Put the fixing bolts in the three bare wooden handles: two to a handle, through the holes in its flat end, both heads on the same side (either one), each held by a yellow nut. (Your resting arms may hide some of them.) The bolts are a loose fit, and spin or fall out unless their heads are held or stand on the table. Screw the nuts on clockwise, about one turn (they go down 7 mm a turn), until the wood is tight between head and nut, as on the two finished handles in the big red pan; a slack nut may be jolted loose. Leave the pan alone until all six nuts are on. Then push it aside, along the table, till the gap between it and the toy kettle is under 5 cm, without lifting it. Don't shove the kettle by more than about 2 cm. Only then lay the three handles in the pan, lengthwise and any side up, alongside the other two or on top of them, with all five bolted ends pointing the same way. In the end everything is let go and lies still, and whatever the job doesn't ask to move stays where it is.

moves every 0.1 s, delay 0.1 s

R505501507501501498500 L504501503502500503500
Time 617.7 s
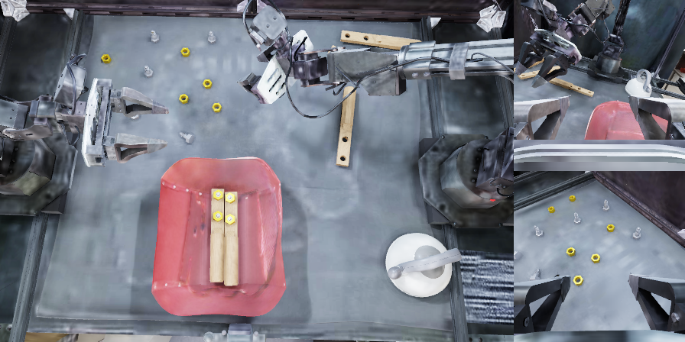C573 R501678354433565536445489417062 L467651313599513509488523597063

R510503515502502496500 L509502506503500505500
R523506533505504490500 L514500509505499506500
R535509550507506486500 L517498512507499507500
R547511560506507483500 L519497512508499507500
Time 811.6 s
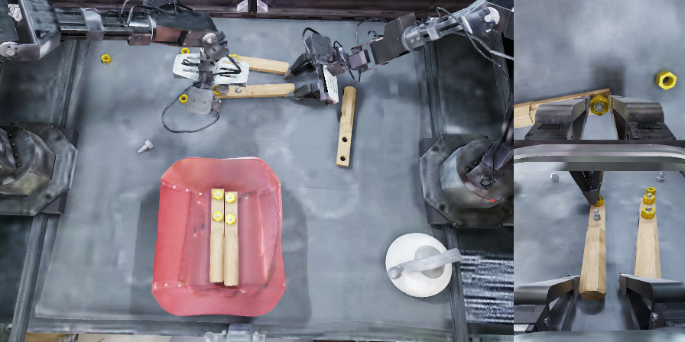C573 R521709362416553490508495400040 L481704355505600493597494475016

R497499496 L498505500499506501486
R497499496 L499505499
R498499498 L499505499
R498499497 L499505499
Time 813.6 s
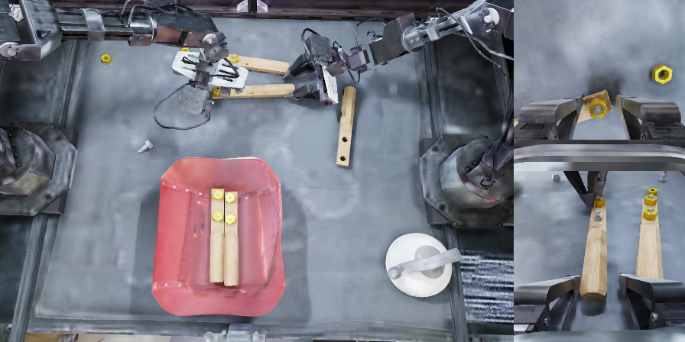C573 R521709361416553490509495401040 L480704355502600492595496470034

L501465502501484498500
L500454503502469497500
L497459502502453497500
L495471502502443498500
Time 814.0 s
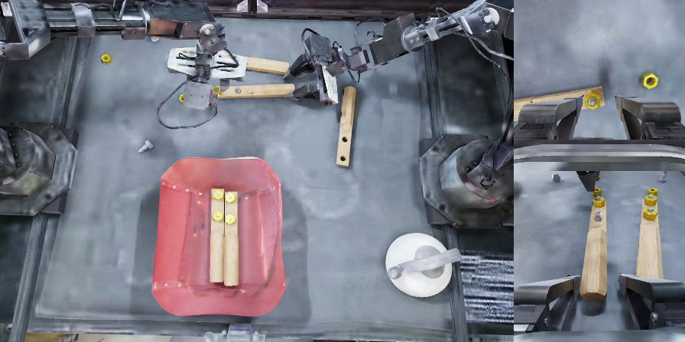C573 R521709361416553490509495401040 L479696353502600492600497494034

L493482502502438498500
L490487503502437498500
L488490503502437498505
L487492504502436499505
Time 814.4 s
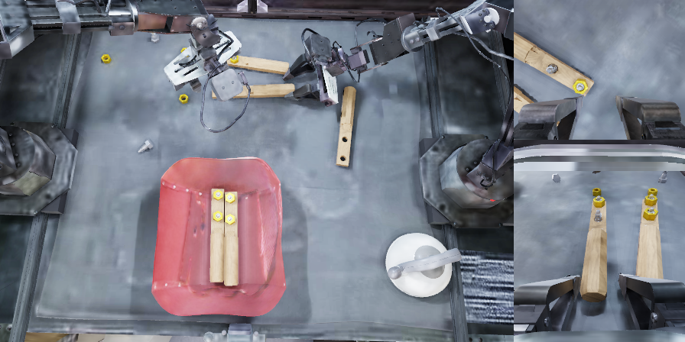C573 R521709361416553490509495401040 L478692352506600498576497565035

L488493504502436499500
L488493504502436499500
L488492504502437498500
L488493505501437498500
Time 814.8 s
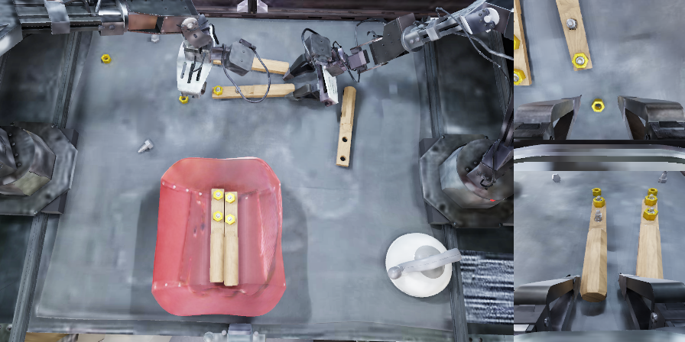C573 R521709361416553490509495401040 L475692352503600503506497600038

L488493505501436498500
L488493505501436499500
L488495504501436499506
L488497503501437499506
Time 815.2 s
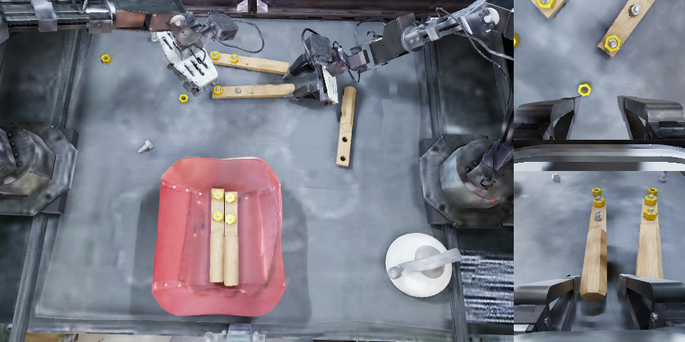C573 R521709361416553490509495401040 L471692354498600505426496567040

L491502505502452499500
L493507505502467499500
L497504505502483498500
L498500505501492498500
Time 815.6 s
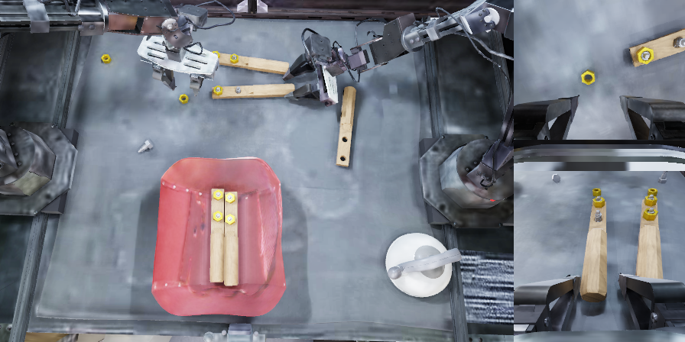C573 R521709361416553490509495401040 L469694355496600504404495529043

L499497506501496499500
L499496506501497499500
L499496506501497499500
L499496506501497499500
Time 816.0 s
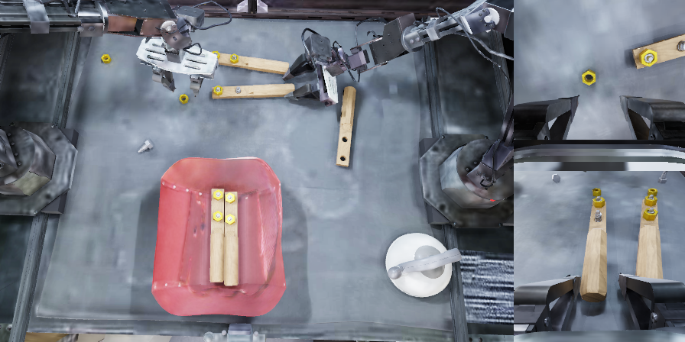C573 R521709361416553490509495401040 L468695355496600503404495526043

L500496505
L500497503
L501497502
L501498501
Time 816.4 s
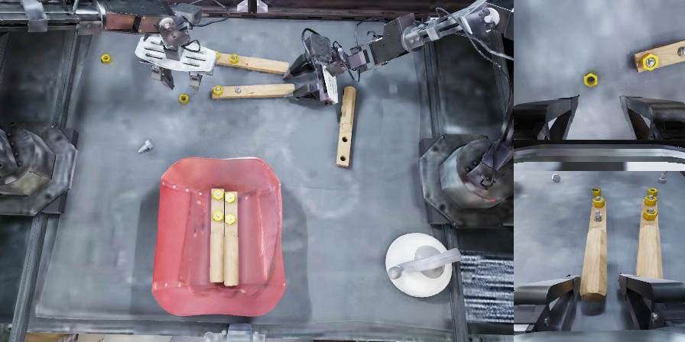C573 R521709361416553490509495401040 L468694356496600504403496524043

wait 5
R500500498 L495506500500501500500
R501500497 L490512500
R501500496 L490528500
R502501494 L492540499
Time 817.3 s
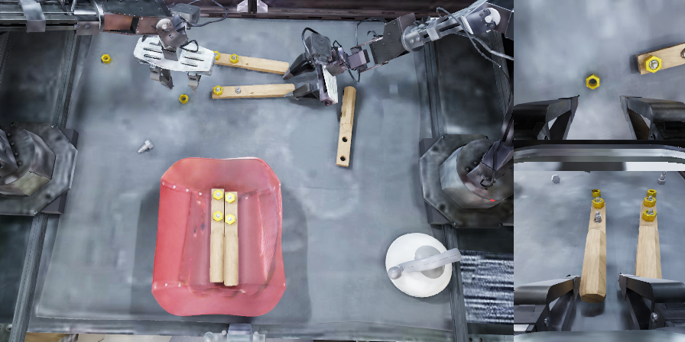C573 R521708362416553490509495400040 L467696357498600505403497523043

R502502494 L494540497
R501502494 L494535497
R500502495 L494523496499502502500
R500501496 L494514497
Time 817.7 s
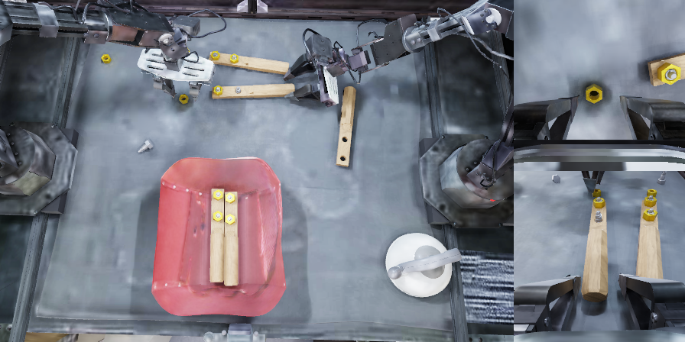C573 R521709361416553490509496400040 L467705358499600505403498523043

R501502495 L494510496499502502500
R501502496 L495508496499501502500
R500501497 L495508496499501502500
R500501498 L495508496498501503500
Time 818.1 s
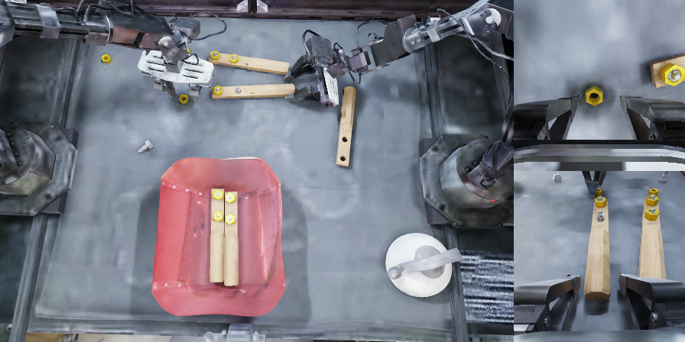C573 R521709360416553490509495401040 L466707358499600506403498524043

L496506497
L497504498
hold
hold
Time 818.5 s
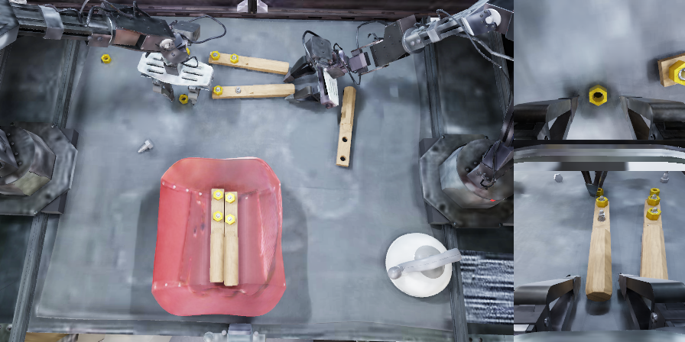C573 R521709360416553490509495401040 L465708357497600505403496524043

hold
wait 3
L500500500501500500460
L500500500501500500460
L500500500500500500471
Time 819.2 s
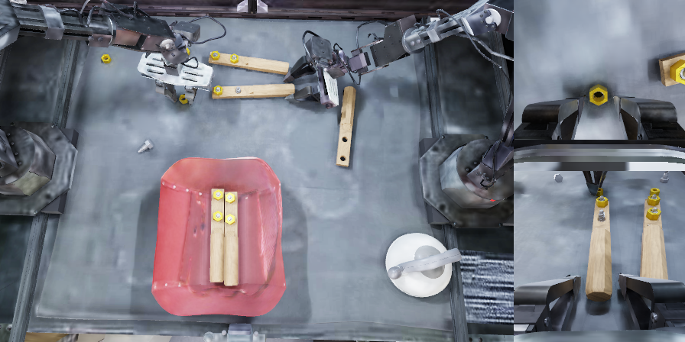C573 R521709360416553490509495401040 L465709357497600504403496525024

L500500499500500500483
L500500500500500500483
L500500499500500500483
L500492500
L500485500
L502464500
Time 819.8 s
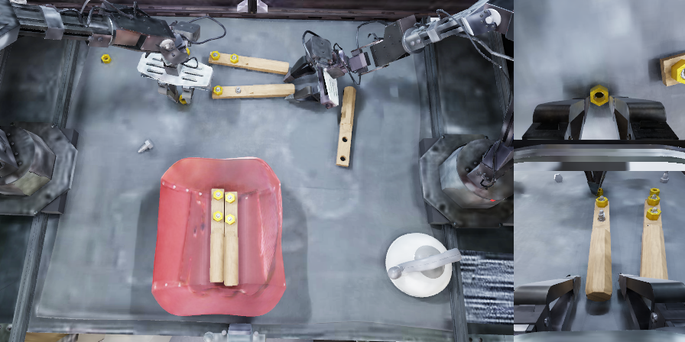C573 R521709360416553490509495401040 L464708356496600504403495525018

L505444502
L526443506502486497490
L545452508502473497490
L563470508502463497490
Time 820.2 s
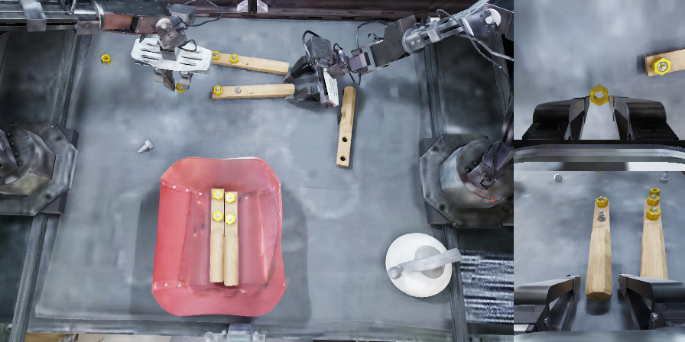C573 R521709360416553490509495401040 L467694358495600503401494513018

L572487506501459498490
L570499505501460498490
L564505505501464498490
L542512503501479498490
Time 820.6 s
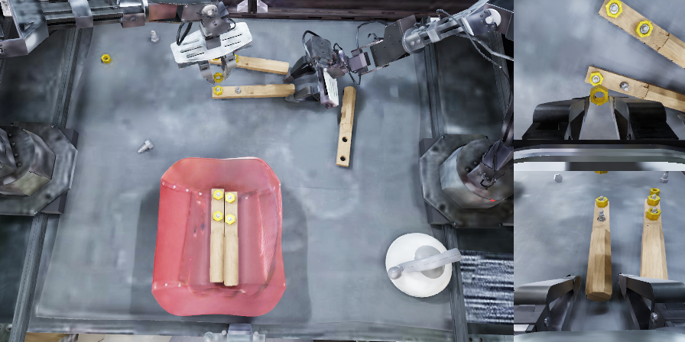C573 R521709360416553490509495401040 L488691361495600501408496462018

L523517501501491498490
L510514500
L507508500
L505505499
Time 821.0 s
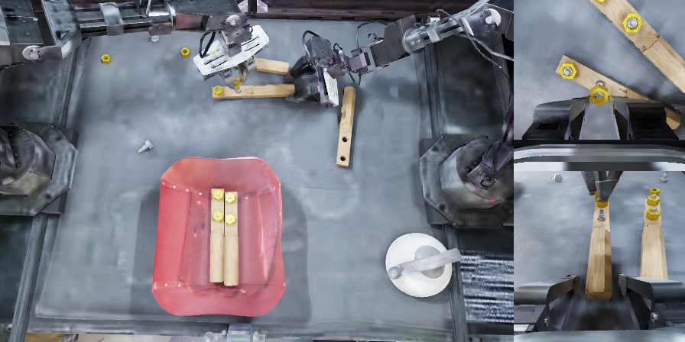C573 R521709360416553490509495401040 L495697361495600501414497449018

L503506498
L502504498
L501501497
L501498497
